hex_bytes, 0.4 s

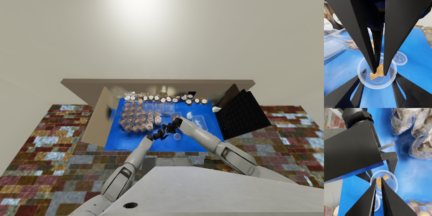R 61 914 254, -46 87 -17, -9 14 99, 12. L 63 959 261, 85 34 40, 43 0 -90, 56. Base. Camera 1001, 0 86 50, 100 0 0

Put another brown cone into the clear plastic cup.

7F881C82E7F780B7FCC74800800800800800800682800800800
